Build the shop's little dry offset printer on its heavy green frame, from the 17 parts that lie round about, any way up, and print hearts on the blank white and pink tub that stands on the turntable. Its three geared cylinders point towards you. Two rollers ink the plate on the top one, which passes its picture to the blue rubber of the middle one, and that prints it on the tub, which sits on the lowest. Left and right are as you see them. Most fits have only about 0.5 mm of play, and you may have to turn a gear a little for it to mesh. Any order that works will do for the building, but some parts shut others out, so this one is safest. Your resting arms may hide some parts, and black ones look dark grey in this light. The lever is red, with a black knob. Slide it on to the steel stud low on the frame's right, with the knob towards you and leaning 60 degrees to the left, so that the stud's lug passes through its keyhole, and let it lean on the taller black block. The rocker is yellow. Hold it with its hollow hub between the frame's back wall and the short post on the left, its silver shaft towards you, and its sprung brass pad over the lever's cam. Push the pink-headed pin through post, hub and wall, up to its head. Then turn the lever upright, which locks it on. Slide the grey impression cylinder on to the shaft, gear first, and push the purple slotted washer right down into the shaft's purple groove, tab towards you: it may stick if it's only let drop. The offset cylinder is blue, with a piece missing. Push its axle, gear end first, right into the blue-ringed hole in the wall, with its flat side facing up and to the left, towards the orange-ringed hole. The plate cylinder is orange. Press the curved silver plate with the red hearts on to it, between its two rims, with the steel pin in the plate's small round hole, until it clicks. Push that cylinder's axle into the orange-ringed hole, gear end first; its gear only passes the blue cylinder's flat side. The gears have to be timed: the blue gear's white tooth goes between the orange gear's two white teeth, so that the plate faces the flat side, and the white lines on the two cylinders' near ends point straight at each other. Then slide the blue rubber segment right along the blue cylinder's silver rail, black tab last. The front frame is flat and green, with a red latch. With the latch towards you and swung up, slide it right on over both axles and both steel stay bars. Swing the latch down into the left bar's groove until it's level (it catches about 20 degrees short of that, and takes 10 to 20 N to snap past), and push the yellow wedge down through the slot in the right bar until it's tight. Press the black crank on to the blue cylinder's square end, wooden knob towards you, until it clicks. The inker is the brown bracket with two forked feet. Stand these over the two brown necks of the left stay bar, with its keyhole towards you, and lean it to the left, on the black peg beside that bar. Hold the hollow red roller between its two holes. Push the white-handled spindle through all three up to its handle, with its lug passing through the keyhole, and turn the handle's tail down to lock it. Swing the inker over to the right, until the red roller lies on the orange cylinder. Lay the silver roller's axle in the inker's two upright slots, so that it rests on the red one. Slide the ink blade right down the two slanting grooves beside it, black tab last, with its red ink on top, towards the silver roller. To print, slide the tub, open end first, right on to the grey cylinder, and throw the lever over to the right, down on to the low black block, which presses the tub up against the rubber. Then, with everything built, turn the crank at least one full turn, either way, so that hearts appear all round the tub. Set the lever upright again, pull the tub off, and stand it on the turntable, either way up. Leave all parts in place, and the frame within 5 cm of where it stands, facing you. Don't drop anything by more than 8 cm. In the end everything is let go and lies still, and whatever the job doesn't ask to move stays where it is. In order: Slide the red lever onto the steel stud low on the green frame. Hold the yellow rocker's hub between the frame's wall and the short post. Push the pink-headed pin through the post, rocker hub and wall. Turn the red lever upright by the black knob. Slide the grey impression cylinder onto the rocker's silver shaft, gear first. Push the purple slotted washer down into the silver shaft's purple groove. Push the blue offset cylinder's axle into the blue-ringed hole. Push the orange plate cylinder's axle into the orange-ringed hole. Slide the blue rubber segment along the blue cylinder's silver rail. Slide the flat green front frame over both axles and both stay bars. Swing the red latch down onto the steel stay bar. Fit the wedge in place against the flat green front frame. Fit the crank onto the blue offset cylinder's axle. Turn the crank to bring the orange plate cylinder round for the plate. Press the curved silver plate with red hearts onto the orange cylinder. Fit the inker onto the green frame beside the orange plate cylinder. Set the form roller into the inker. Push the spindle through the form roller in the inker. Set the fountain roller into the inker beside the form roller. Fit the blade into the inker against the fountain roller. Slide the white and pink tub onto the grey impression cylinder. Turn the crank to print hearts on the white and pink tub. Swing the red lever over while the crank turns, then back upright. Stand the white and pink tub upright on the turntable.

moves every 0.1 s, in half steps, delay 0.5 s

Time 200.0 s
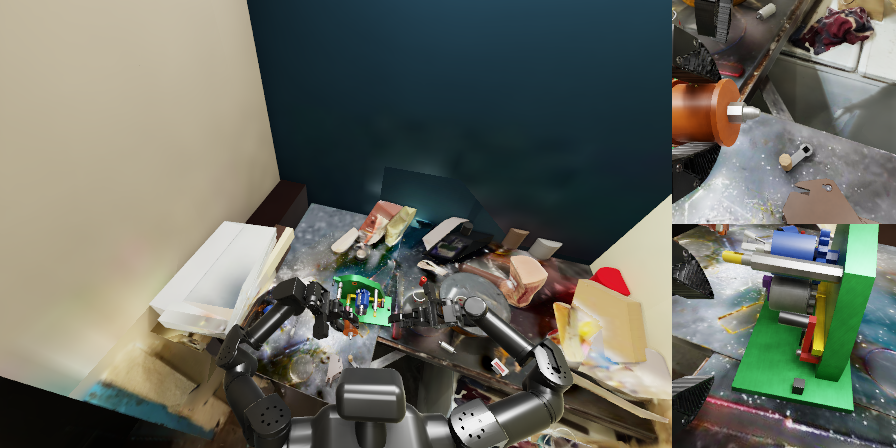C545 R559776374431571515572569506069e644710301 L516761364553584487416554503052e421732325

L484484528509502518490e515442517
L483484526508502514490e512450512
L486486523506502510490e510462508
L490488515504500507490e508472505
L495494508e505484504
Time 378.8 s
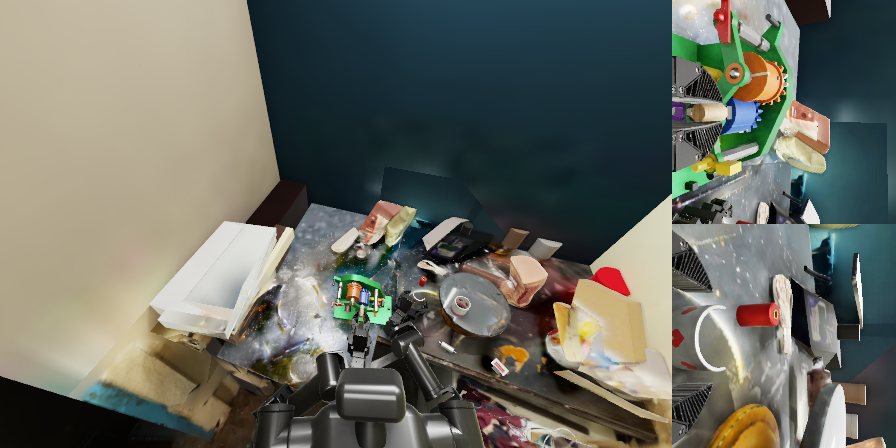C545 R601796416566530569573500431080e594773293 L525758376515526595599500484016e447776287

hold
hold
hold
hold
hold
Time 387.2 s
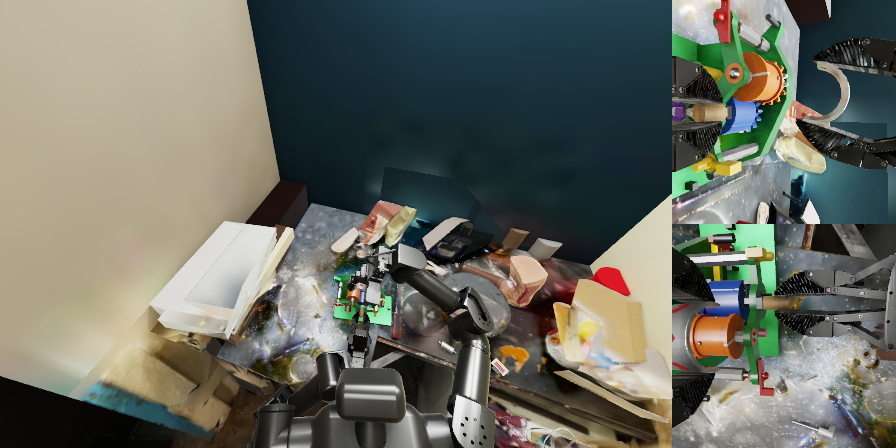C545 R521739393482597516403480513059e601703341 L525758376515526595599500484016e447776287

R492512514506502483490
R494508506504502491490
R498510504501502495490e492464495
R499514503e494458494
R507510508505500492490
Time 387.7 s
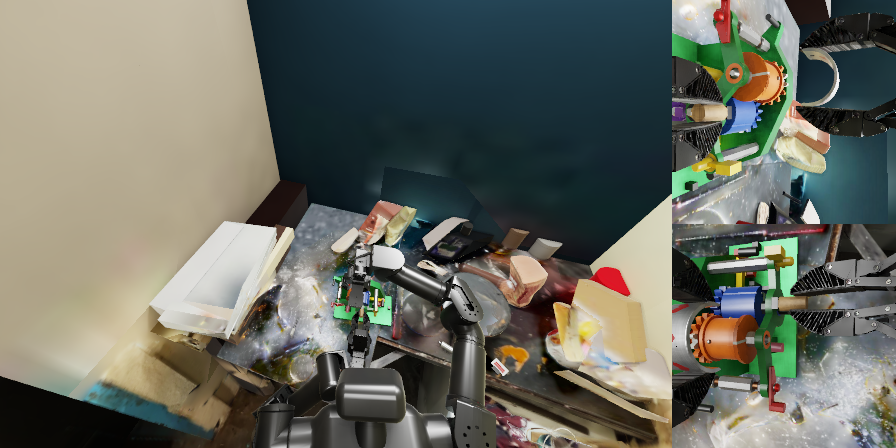C545 R519742396500597523401497513059e592693343 L525758376515526595599500484016e447776287

R505512504503500493490
R498512501
R498512501e493480497
R498512501501500497490e492476495
R503506505503502493490
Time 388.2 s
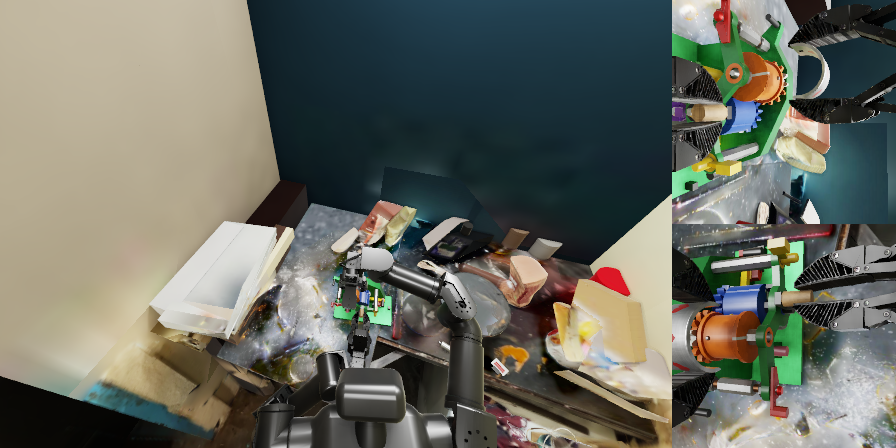C545 R518745398508596525401504515059e587687343 L525758376515526595599500484016e447776287

R499508503
R499510503
R499510503501500497490
R498512501e492486498
R499512498e491484496
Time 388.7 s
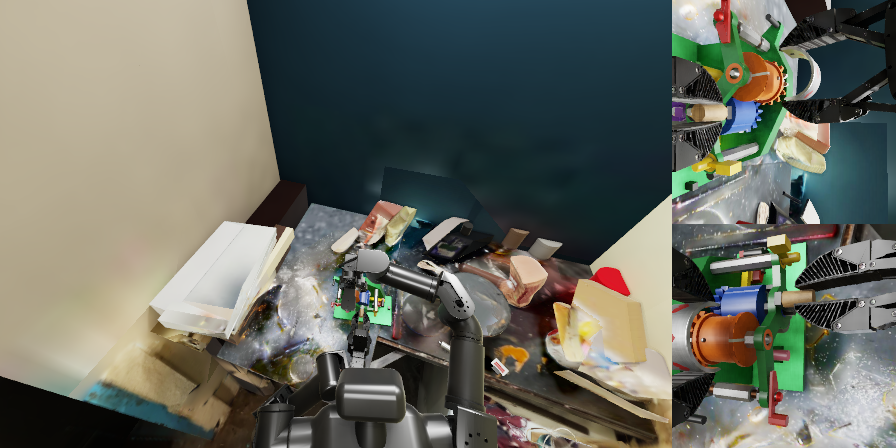C545 R518748398511596526401507515059e586685343 L525758376515526595599500484016e447776287

R504508502502500496490
R501508502
R498508501502500496490
R497506499
R498504497
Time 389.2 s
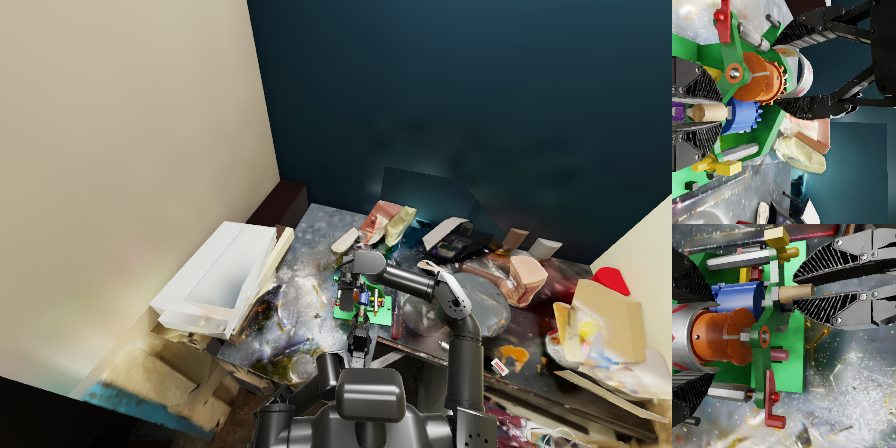C545 R518750399512596527402508515059e585684343 L525758376515526595599500484016e447776287

hold
hold
hold
R500502500499500503490
R499500503499498505490
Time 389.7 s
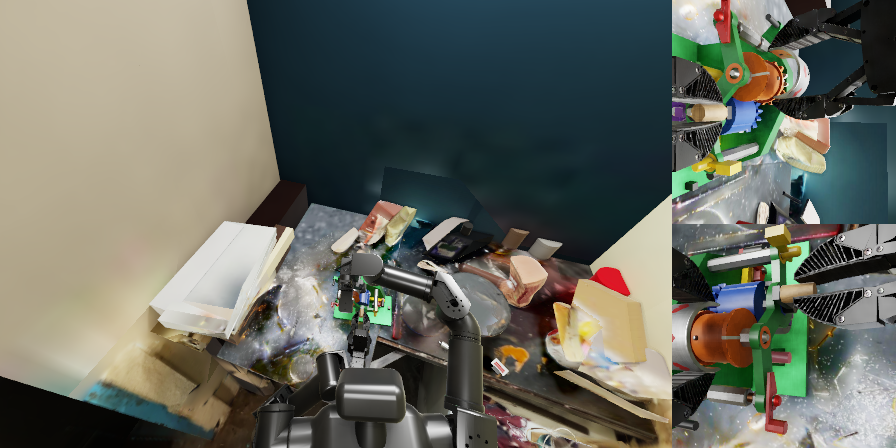C545 R518751399514595528402510516059e584683343 L525758376515526595599500484016e447776287

R501504502
R500506500
R500510500
R500510500
R502512499
R502512499
R502512499
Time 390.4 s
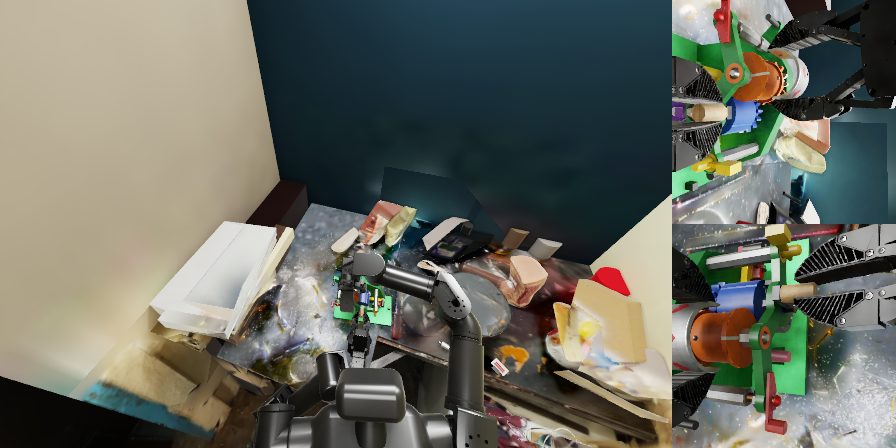C545 R518752399512595528401508515059e585684343 L525758376515526595599500484016e447776287

R502508499
R500508500
R500508500
R502508499
R500508500
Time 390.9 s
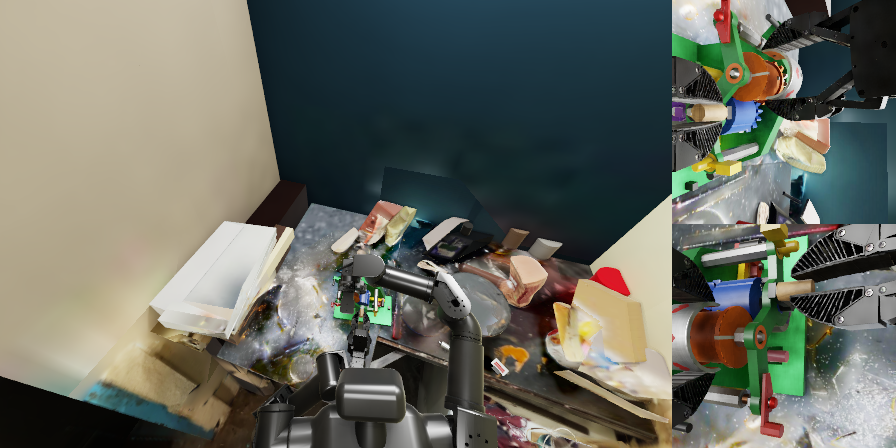C545 R518754399511595528401508515059e585684343 L525758376515526595599500484016e447776287

R500508500
R502508499
R502508499
R500508500
R502510499
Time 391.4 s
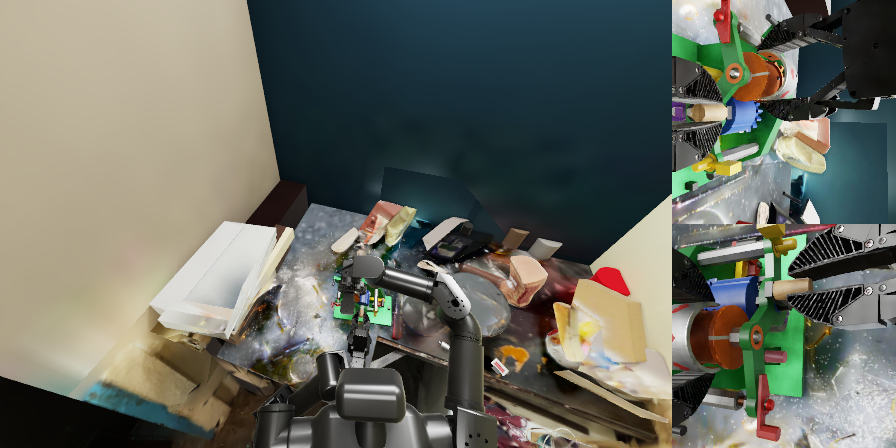C545 R518755399511595528401508515059e585685343 L525758376515526595599500484016e447776287

R502514499
R502516499
R500500500
hold
hold
hold
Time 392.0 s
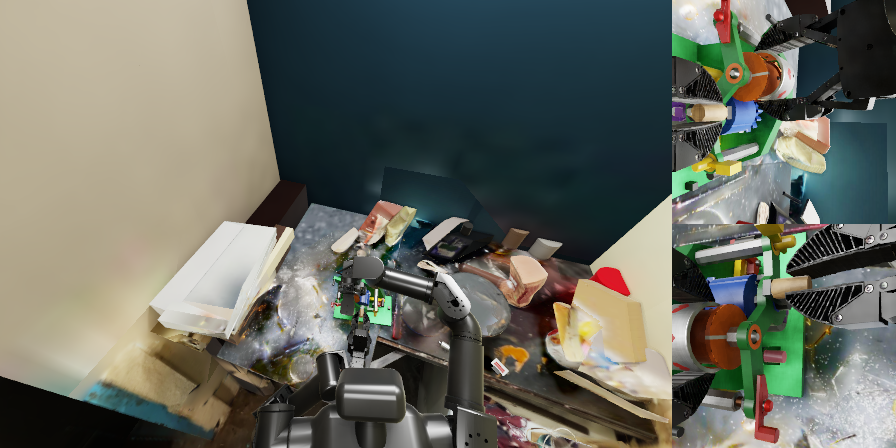C545 R518756399511595528401507515059e586685343 L525758376515526595599500484016e447776287

hold
R500502496502502499490
R501506495
R500506496
R498504497
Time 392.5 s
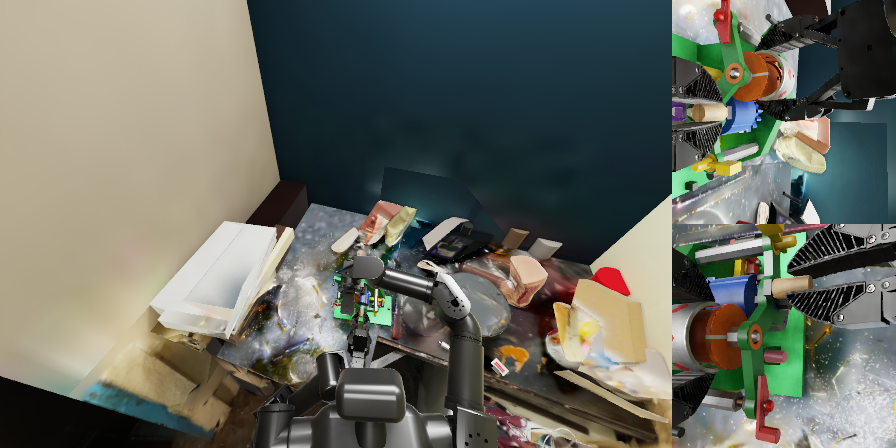C545 R518756400511595528401507515059e586685343 L525758376515526595599500484016e447776287

R499504498
R498504501
R499504503
R502502503498498501490
hold
R502504499500496500490
R501506497
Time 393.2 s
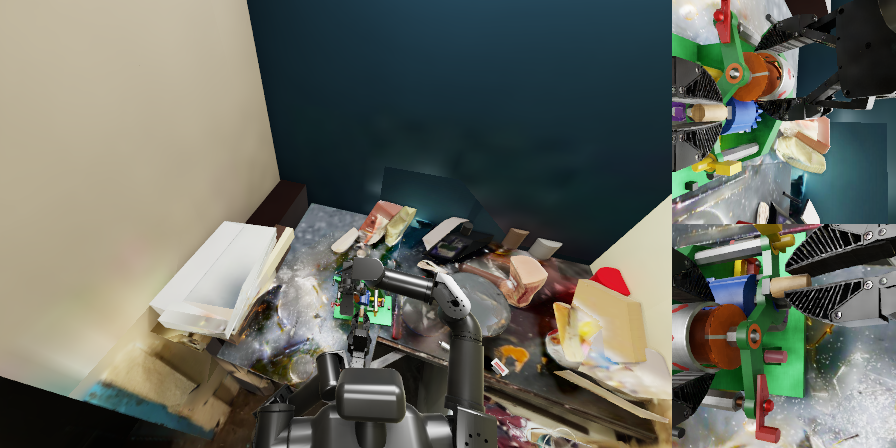C545 R518756399512595529402508516059e586685343 L525758376515526595599500484016e447776287

R501506495
R499504494
R498504492
R498504497498500501490
R500502500498502501490
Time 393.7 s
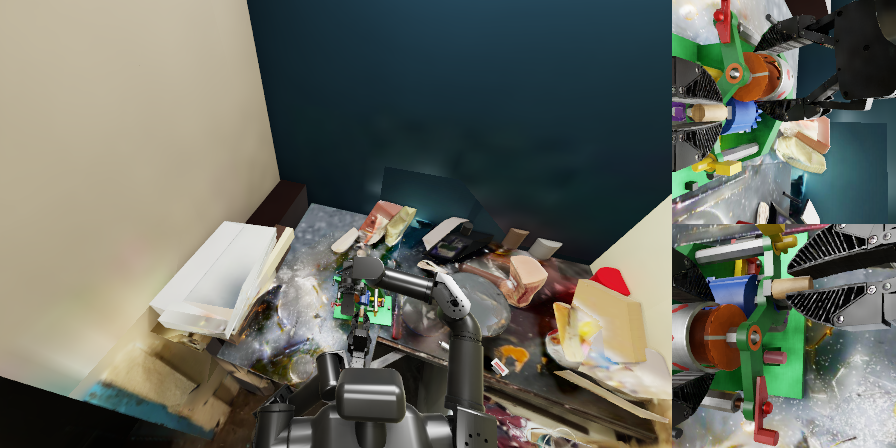C545 R518757400511595529401508514059e585686343 L525758376515526595599500484016e447776287

hold
R498504501
R499508503
R501510502
R500500500
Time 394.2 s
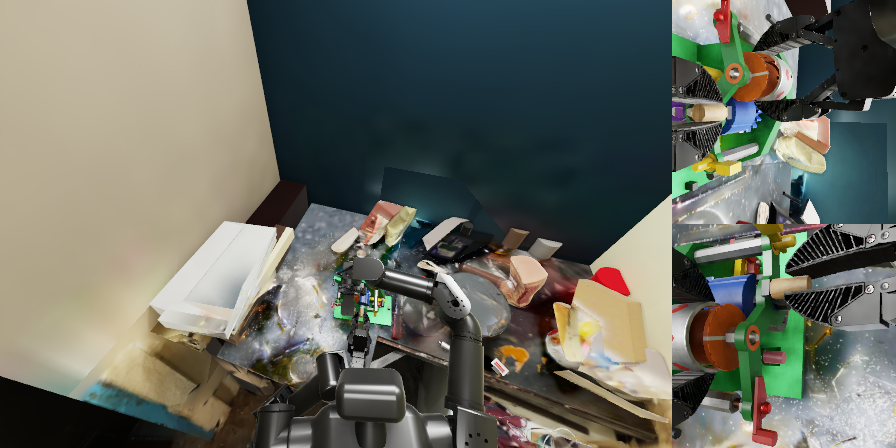C545 R518757399511595528401507514059e586686343 L525758376515526595599500484016e447776287

R500500500
hold
hold
hold
hold
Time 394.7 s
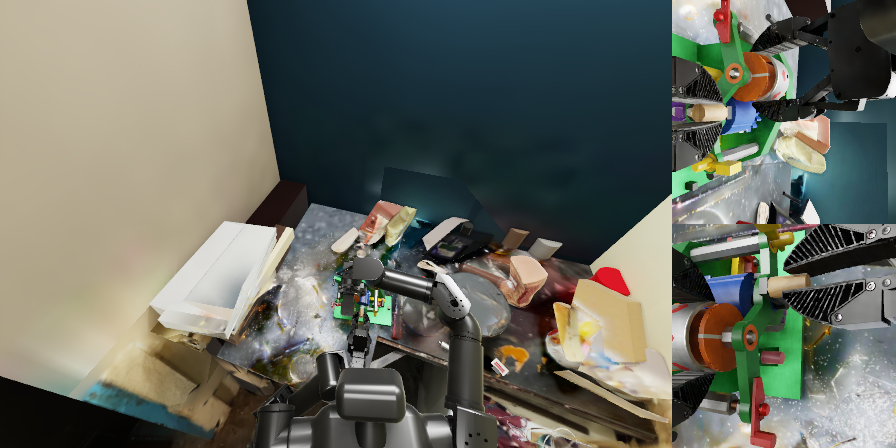C545 R518758400512595528401508515059e586686343 L525758376515526595599500484016e447776287

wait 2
R500500500501500502490
R500500500505500504490
R500502500
R500504500
R500504500
R500506500
R502508499
R502508499
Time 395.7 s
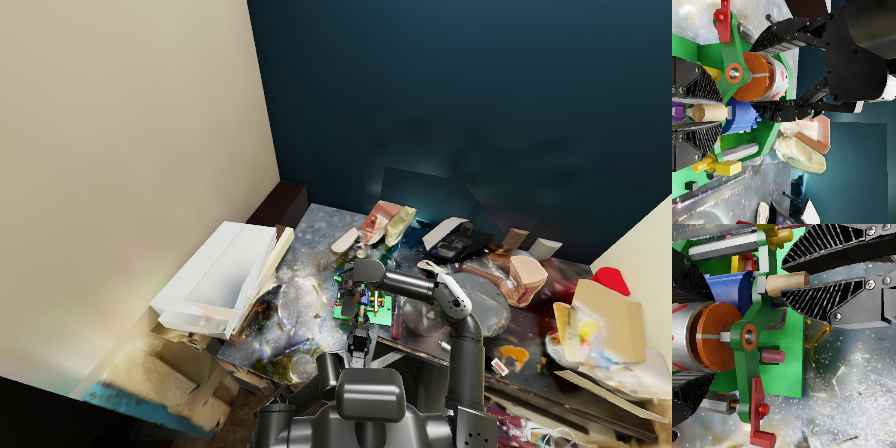C545 R518759400510595530401506515059e587686343 L525758376515526595599500484016e447776287

R502510499
R502512499
R502512499
R502512499
R502510499e502516503
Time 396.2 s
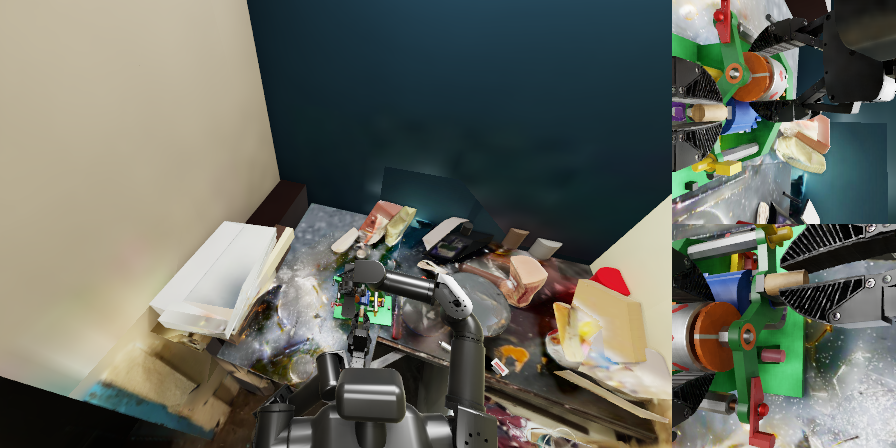C545 R518759400509595530401505515059e587687343 L525758376515526595599500484016e447776287

R501512497e502518503
R500500500
hold
hold
hold
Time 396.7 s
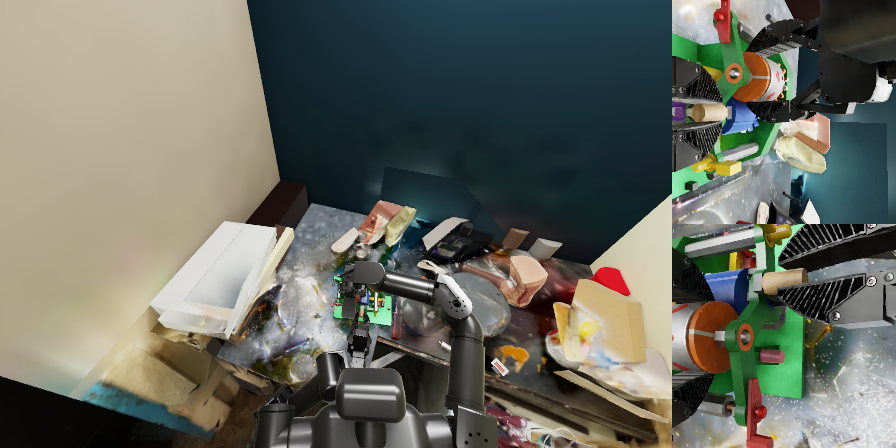C545 R518760400510595531401505515059e588687343 L525758376515526595599500484016e447776287

hold
R500504500
R501506497
R501508497
R502510499
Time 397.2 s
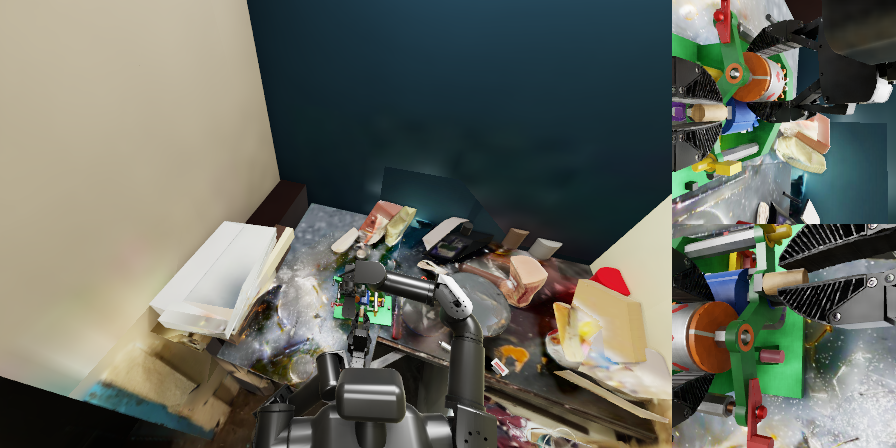C545 R518760400509595530401505515059e588689343 L525758376515526595599500484016e447776287

R502512499
R500500500
hold
hold
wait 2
R500504500
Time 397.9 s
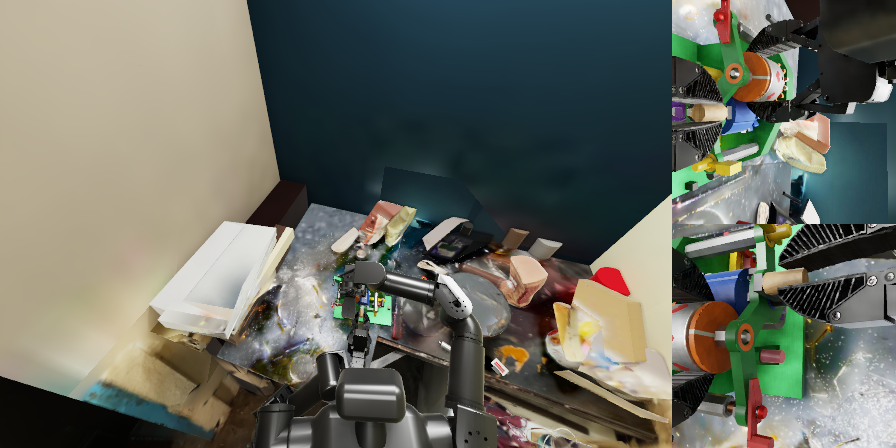C545 R518760400510595530401505515059e588689343 L525758376515526595599500484016e447776287

R502508499
R502506499
R502506499
R500506500
R500506500
R502506499
R502506499
R501506497
R500506500
R500506500 L502502499
R502506499
R502506499 L503502498
R502506499 L503502498
R499506498 L506502499
R499506498 L506502499
R502506499 L508502498
R502506499 L508502498
R502506499 L511504498
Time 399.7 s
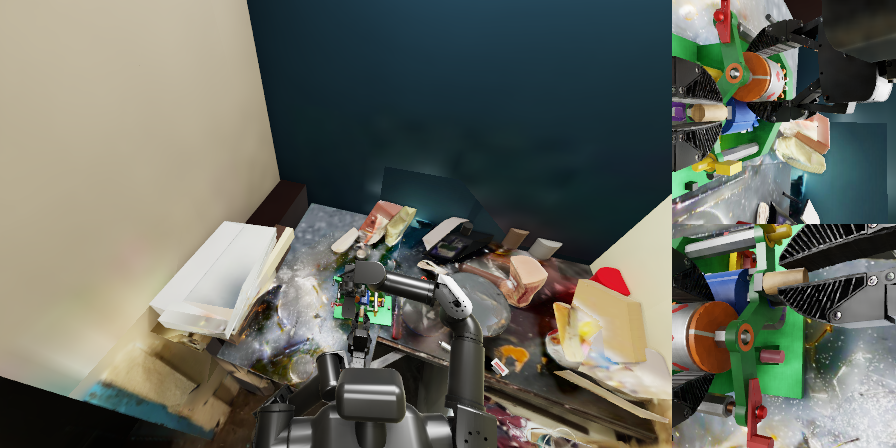C545 R518760400510595530401505515059e588689343 L526758376515526595599500484016e447776286

R499506498 L511504498
R499506498 L511504498
R502506499 L508504498
R502506499 L508504498
R502506499 L506504499
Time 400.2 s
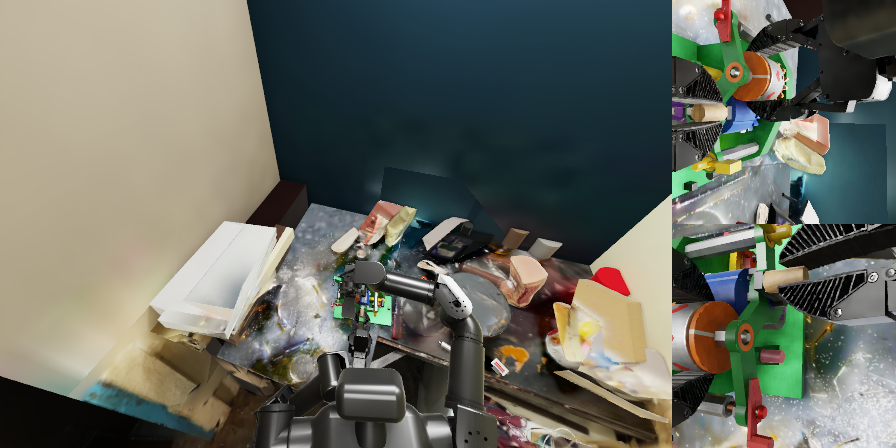C545 R518760400510595530401505515059e588689343 L526758376514526596599500485016e448776286

R501506497 L506502499
R501506497 L508504498
R502506499 L508504498
R502506499 L506504499
R502506499 L508504498
R501506497 L508504498
R501506497 L511504498
R502506499 L511504498
R502506499 L512504497
R502506499 L512506497
R502506499 L514506496
R501506497 L515506498
R501506497 L514506496
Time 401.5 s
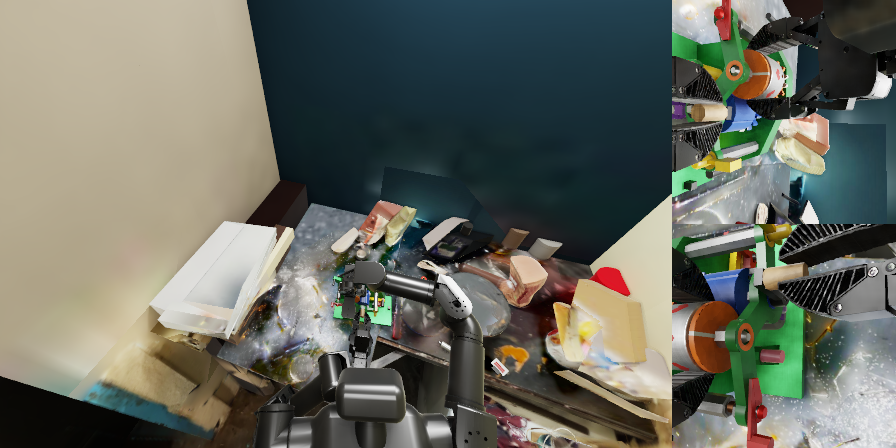C545 R518760400510595530401505515059e588689343 L526758376514525596599500486016e448776287

R502506499 L510506497
R500504500 L506504499
R500504500 L506504499
R502504499 L506504499
R502504499 L506504499
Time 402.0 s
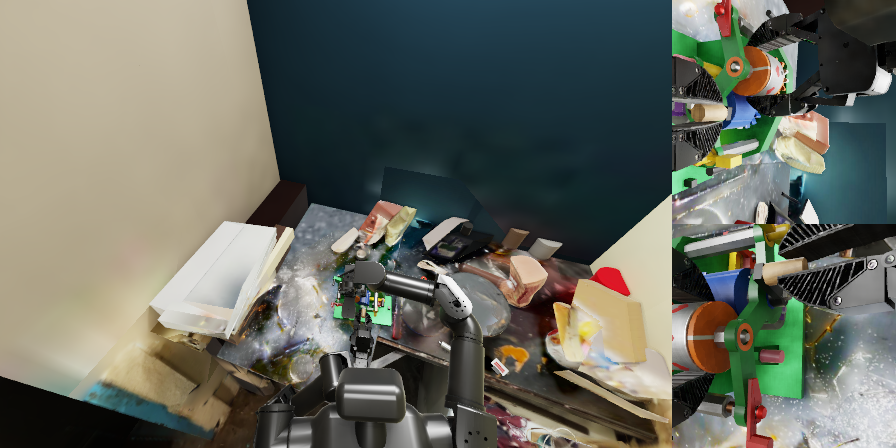C545 R518761400510595530401505515059e588689343 L528759376514525596599500485016e449776287

R499504498 L508504498
R500504500 L508504498
R502506499 L504504500
R502506499 L502502499
R500508500
R502508499 L503502498
R502510499 L503502498
R502510499 L504502500
R502510499 L504502500
R502508499 L503502498
R502508499 L504502500
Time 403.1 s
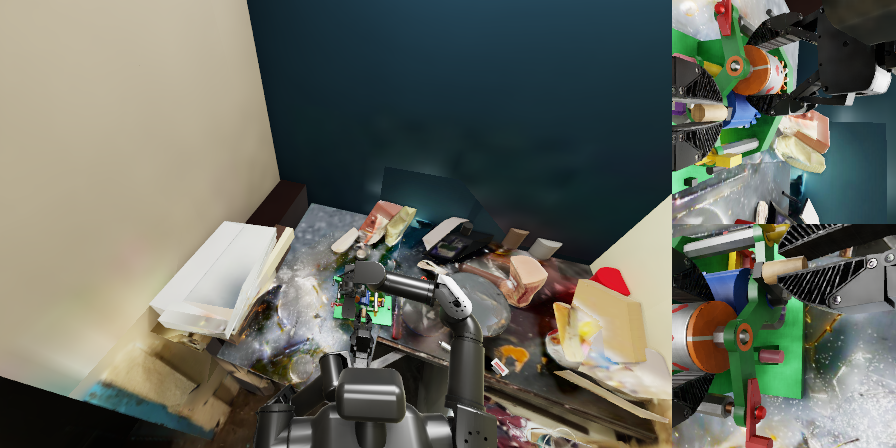C545 R518761400510595530401505515059e588689343 L528759376514526596599500485016e449776287

R502508499 L504502500
R502508499 L505502497
R502508499 L505502497
R502508499 L504502500
R502508499 L504502500
R500504500 L502502499
R500502500
L502502499
R500502500500500500522 L502502499500500500522
R500502500500500500522 L502502499500500500522
R500502500500500500519 L502500499500500500519
R500500500500500500509 L500498500500500500508
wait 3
